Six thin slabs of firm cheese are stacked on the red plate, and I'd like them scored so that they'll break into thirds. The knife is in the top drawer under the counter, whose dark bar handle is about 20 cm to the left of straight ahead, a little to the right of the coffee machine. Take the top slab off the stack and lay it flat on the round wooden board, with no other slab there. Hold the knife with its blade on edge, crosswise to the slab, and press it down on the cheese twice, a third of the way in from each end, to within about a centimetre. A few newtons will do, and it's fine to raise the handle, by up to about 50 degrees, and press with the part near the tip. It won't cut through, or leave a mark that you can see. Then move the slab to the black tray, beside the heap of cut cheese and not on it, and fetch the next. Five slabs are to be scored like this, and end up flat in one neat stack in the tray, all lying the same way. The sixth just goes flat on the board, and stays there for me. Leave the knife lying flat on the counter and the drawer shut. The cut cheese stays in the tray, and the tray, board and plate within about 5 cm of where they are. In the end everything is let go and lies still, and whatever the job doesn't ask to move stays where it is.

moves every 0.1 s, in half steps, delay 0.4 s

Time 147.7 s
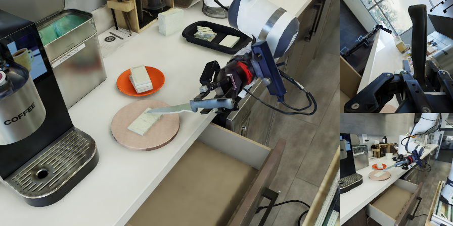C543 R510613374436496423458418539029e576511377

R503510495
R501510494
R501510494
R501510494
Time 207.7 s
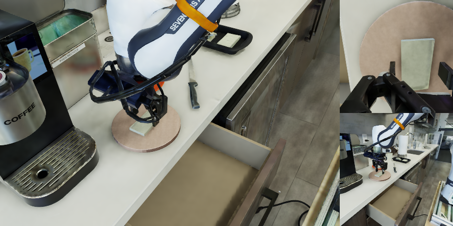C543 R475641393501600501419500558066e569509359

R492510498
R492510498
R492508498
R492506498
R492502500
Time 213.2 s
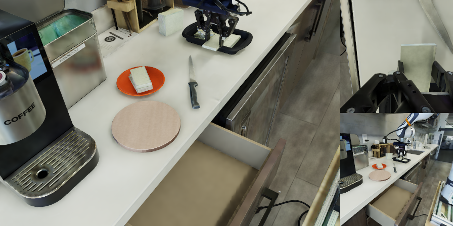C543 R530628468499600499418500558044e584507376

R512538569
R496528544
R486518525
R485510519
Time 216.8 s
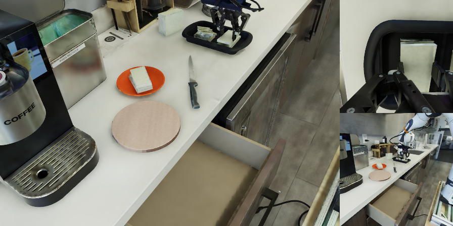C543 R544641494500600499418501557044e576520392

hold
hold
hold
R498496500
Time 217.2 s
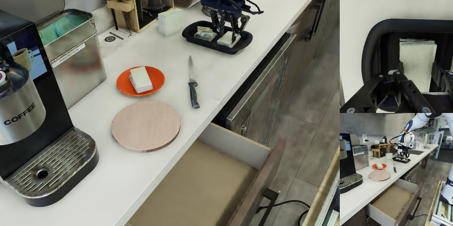C543 R544642494500600500418500557044e576520393

R500496500
R500496500
R500496500
R500496500
R500496500500502500522
R500494500500502500522
R500494498500502500522
R500496498498502500515
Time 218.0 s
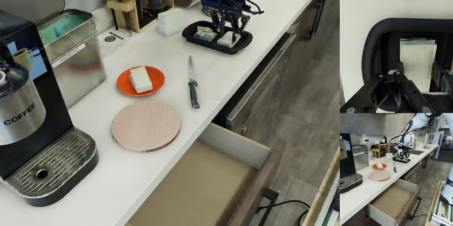C543 R545642494500600500418500557044e576520393

R500474498499500498506
R501452496
R477420476499490498500
R453394454497480497500
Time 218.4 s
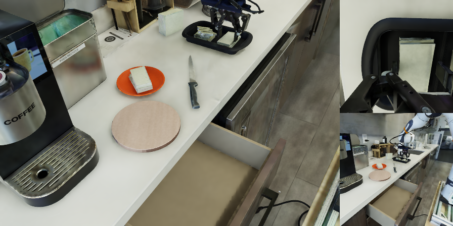C543 R544641495500600500418500557063e576520393

R419400425497466495500
R394418403497456493500
R376454388498450491500
R374484382498448489500
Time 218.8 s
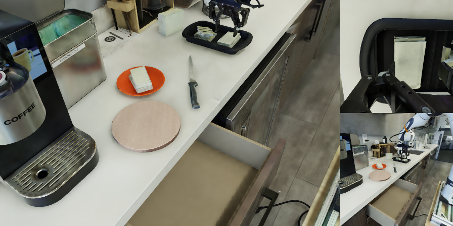C543 R542635495498600501417498556066e577518391

R376504382498448489500
R381510386501448488500
R382510390501448488500
R383508394502448490500
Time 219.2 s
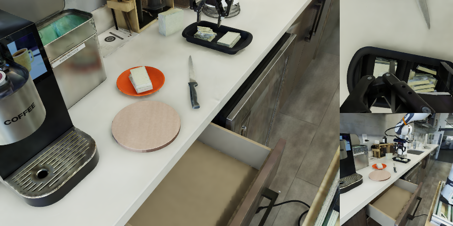C543 R523622483496600500407496538066e578513383

R378506399502448490500
R377506405502448490500
R379520414503450488500
R381536422503454488500
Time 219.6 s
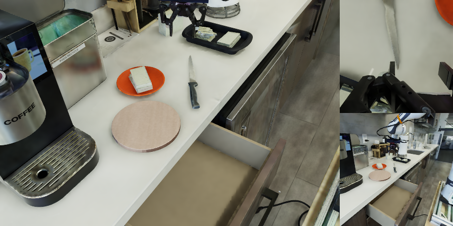C543 R501622465496600499401496512066e574513378

R408552445505464489500
R434562468505474489500
R469552493505486489500
R489538512505492489500
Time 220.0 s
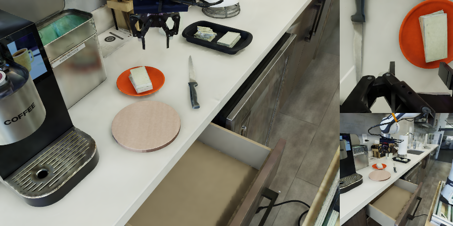C543 R480621448495600498401495487066e569514375

R500522518506496491500
R502514517506496491500
R506512516506498491500
R507514514506498491500
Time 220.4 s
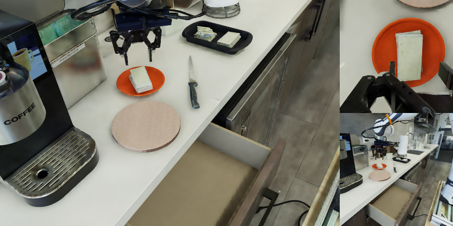C543 R469627439497600497403496475066e563518375

R507514512504500493500
R504512507501500494500
R501506502
hold
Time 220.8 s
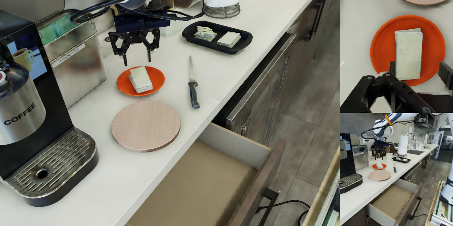C543 R469628441498600499404497473066e562519376

R499496496
R501496496
R503496497
R502498499
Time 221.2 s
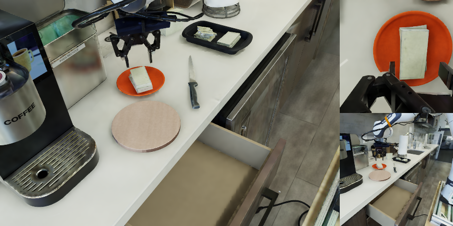C543 R469630442500600500404500473066e561520376

R502498499
hold
hold
R503498497
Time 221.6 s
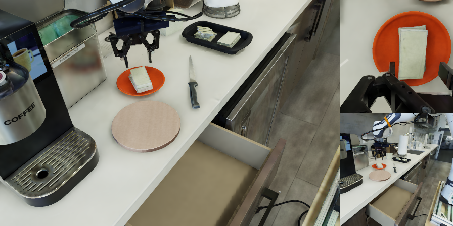C543 R469629442501600500404501472066e560521376

R503498497
R500520498500498500500
R498542500500496500500
R498556500
R494566501
R491564502501496502500
R489558504503496505500
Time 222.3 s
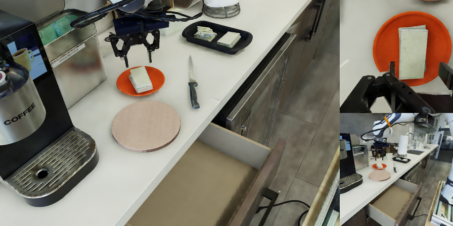C543 R469630442501600500404501473066e560521376

R487540503503496507500
R487526503503496507500
R487514501503496507500
R489510502501496506500
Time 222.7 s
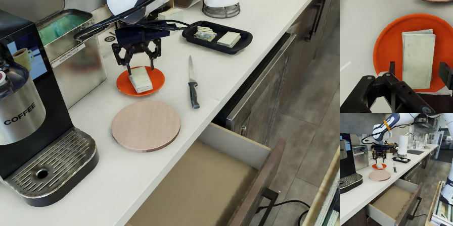C543 R470637441503600499404503473066e558523377

R489508502501496506500
R489508502501496506500
R492510500501496506500
R494508499
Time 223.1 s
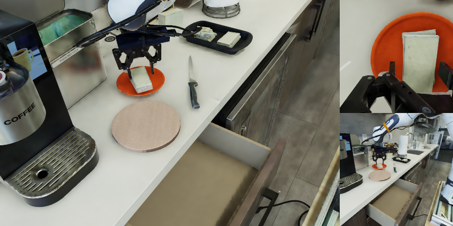C543 R470640442503600499404503473066e557524377

R498506500
hold
hold
hold
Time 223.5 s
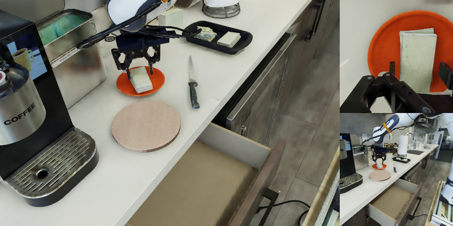C543 R469641442502600501404502472066e557524377

hold
R499498498498500500460
R499498498500500500460
R498498500500500500460
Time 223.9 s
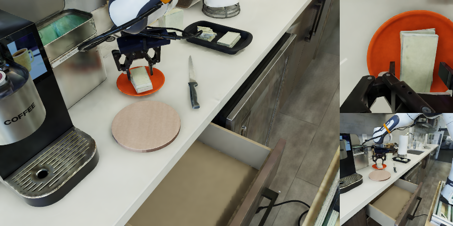C543 R469641442501600501404501471066e557524377

R498498500500500500460
R500498500500500500460
R500498500500500500460
R500498500500500500460
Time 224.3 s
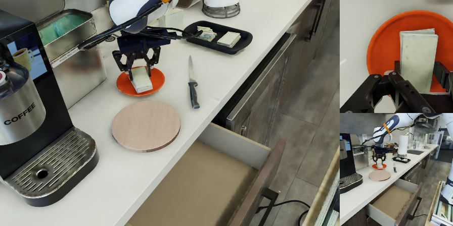C543 R469641442500600500404500471051e557524378

hold
R500476490500504500490
R503454480500508500490
R509444434500530498490
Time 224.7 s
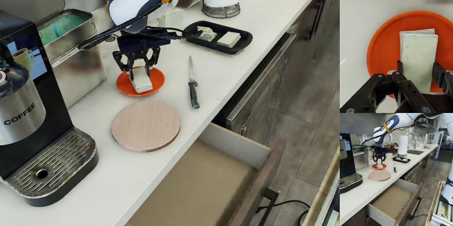C543 R469641442500600500404500471046e557524378

R519440387499552498490
R530454355499572496490
R541468345499582496490
R547480353499588496490
R550488368501592496490
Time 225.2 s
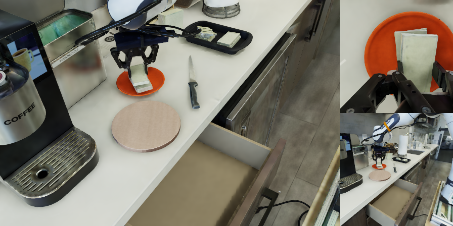C543 R467637439499600500403499477046e559522376

R548498378503590497490
R544506383505586497490
R540520401504566499490
R536530418506546499490
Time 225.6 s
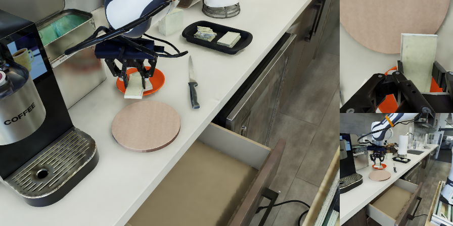C543 R468633417500600498401500514046e563515366

R530532452506528499490
R525530479506518499490
R519524498506512499490
R513520505506508499490
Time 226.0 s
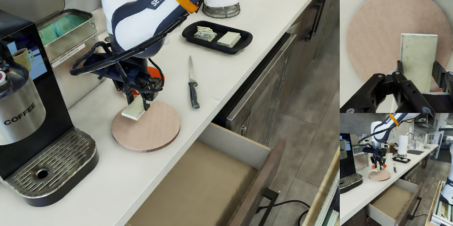C543 R472635399500600497413502550046e568511360

R509520506506506499490
R505524505506506499490
R503520507504504499490
R501514504504504499490
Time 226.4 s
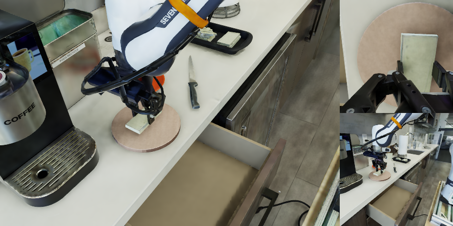C543 R474640394500600497417502556046e568510359

R501508504504504499490
R499504504504504499490
R499502504504504499490
R499502504504504499490
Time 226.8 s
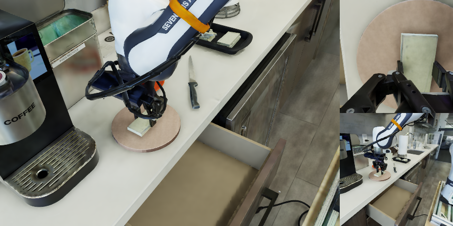C543 R475643394500600498418502557046e567510359

R499502504
R501502504
R501502506
R501502506
R501500504
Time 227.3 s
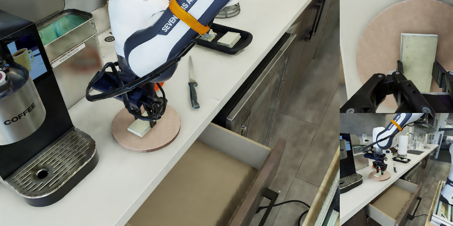C543 R475643394500600498418501557046e567511359

hold
hold
hold
hold
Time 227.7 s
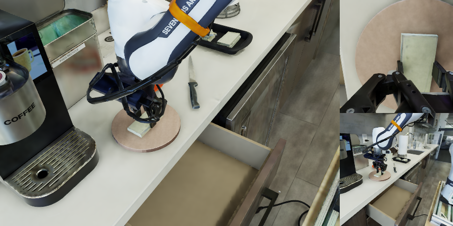C543 R475644394501600499419501558046e567511358

R500498500500500500520
R500498500500500500520
R500496500500500500520
R500496500500500500513
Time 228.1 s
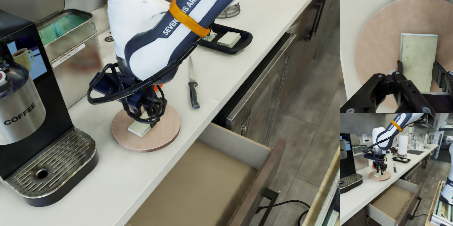C543 R475644395501600500419501558046e567511358

R501476502
R503458503
R530440528500490500500
R560426549498482500500
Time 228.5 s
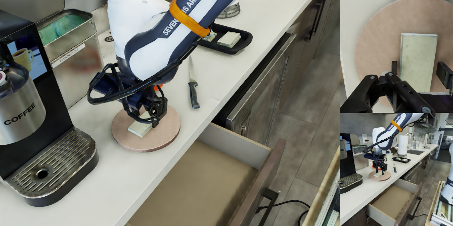C543 R475644395501600500419501558064e567511358

R595436576497466497500
R621448595495452497500
R638468603495440497500
R642484604495434497500
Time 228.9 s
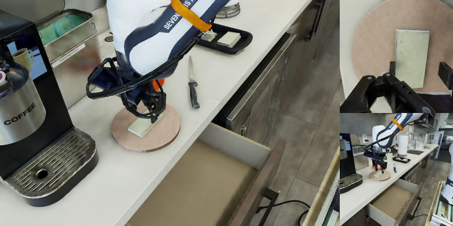C543 R475639397499600502418498557066e569510358

R634492593495434497500
R623494587495436497500
R598494564496446499500
R577494547496456499500
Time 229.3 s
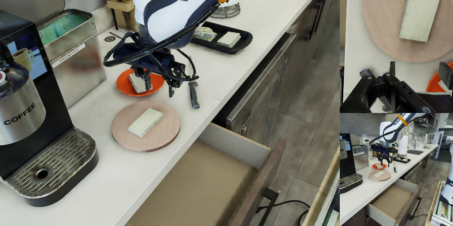C543 R488633414499600502408499539066e578506361

R549494520496470501500
R528496503498480501500
R516496494498486501500
R511496490498490501500
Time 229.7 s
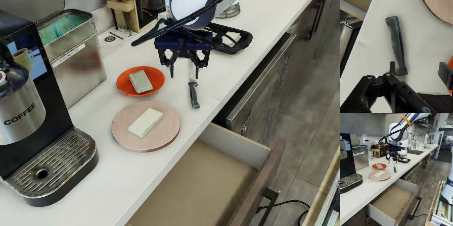C543 R504632428501600501401501513066e584504364

R510496492498492501500
R510496492498492501500
R508496492498494501500
R508496494
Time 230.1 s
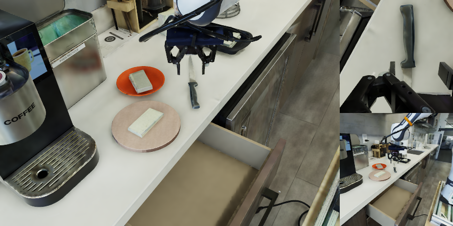C543 R508632431501600501400501505066e585503365

R503496497
hold
hold
hold
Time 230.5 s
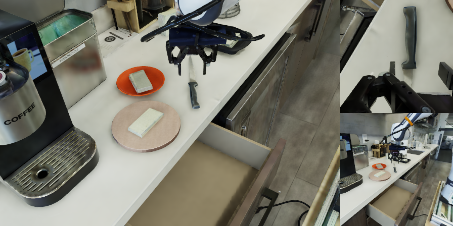C543 R509632430501600500400501502066e586503365

hold
hold
hold
hold
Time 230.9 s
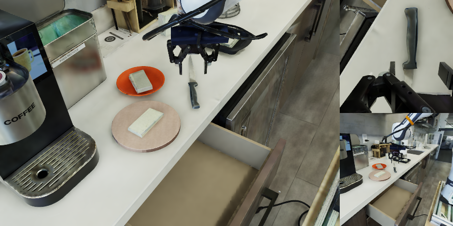C543 R509631430500600500400500501066e587503364

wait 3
R500522502500504500500
R500540502
R500560502500508500500
R497576505500508500500
R495572505502506500500
R492564506
R492552506
R492542506
